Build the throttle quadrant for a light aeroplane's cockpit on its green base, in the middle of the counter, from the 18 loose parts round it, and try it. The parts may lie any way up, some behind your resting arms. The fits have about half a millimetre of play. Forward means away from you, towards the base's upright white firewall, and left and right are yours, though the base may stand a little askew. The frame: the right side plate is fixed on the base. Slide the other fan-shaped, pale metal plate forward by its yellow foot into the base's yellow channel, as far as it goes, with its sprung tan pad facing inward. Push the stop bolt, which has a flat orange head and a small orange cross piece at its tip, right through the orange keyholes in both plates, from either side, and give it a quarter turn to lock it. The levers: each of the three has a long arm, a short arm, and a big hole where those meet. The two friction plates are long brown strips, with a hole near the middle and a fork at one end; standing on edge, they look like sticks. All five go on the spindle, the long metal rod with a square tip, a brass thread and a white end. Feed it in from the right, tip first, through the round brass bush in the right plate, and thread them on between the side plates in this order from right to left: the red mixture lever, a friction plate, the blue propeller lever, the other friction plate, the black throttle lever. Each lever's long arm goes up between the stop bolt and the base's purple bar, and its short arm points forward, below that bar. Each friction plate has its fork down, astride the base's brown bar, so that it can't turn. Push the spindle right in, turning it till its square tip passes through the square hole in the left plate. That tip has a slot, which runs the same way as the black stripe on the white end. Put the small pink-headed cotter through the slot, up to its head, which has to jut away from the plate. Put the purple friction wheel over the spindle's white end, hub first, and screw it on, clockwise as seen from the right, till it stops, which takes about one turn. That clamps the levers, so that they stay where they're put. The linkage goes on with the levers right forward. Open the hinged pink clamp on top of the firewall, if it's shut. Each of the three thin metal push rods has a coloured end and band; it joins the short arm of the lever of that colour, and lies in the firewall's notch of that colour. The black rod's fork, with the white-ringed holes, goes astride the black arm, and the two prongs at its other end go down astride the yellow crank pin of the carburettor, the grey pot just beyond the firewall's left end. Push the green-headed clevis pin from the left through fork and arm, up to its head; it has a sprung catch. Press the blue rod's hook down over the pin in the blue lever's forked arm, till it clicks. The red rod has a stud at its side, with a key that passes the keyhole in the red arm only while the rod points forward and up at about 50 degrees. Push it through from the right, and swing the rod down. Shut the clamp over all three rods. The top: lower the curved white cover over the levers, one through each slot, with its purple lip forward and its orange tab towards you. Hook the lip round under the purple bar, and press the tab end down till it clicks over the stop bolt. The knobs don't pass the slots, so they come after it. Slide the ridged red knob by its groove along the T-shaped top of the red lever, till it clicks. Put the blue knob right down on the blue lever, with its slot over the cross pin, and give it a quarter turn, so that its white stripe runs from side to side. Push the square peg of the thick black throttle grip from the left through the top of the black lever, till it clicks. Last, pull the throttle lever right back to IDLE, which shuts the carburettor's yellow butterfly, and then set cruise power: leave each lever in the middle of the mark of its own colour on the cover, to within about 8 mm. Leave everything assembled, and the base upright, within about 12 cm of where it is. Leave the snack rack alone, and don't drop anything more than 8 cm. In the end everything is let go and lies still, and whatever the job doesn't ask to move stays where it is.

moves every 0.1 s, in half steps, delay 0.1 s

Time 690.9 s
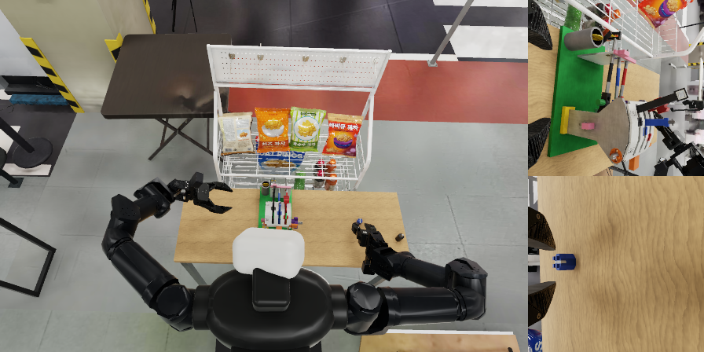C560 R606826386505571570400499507037e632715291 L467802402588547504505500400080e391720335

R504498499e498536447
Re497536452
Re498536454
Re498536456
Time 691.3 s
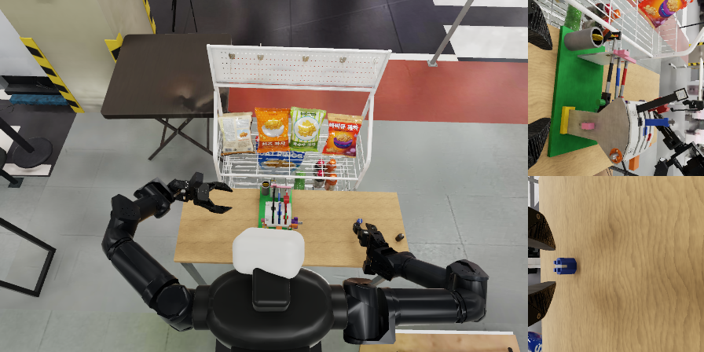C560 R607826386505571570400500508037e632716290 L467802402588547504505500400080e391720335

Re498534456
R496502501e496534458
R494500501e496534458
R494498501e496534458
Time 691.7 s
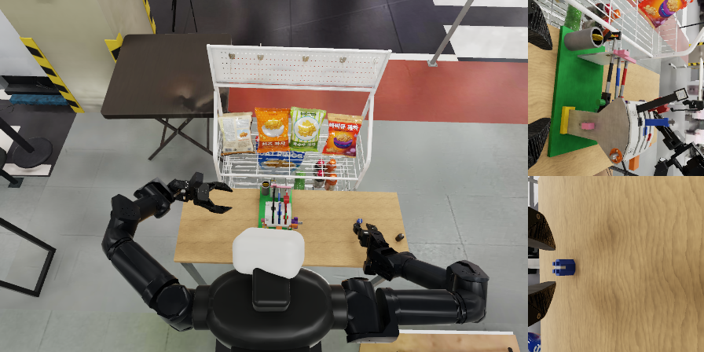C560 R607826385506571570400500508037e632716290 L467802402588547504505500400080e391720335

R494498501e496532458
R496510513
R498518523
R498514525
R498508523
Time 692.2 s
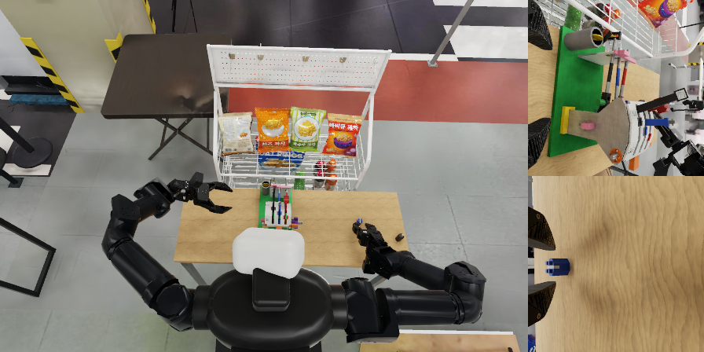C560 R607829388506571570400500508037e631720290 L467802402588547504505500400080e391720335

R497508519
R497508517
R497506517e497506515
R496504513e499500516
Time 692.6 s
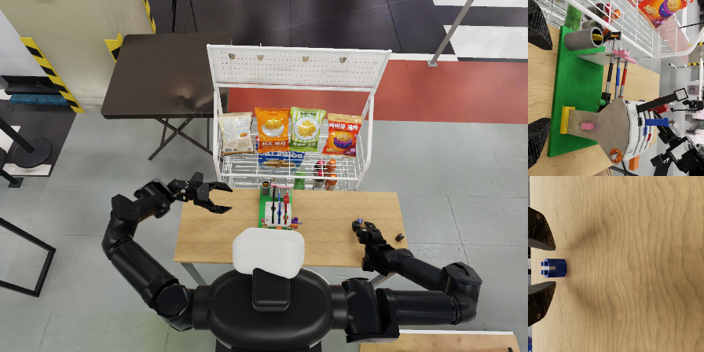C560 R608832390506571570400500508037e631723290 L467802402588547504505500400080e391720335

R498504513
R498508513
R494506509
R495502505
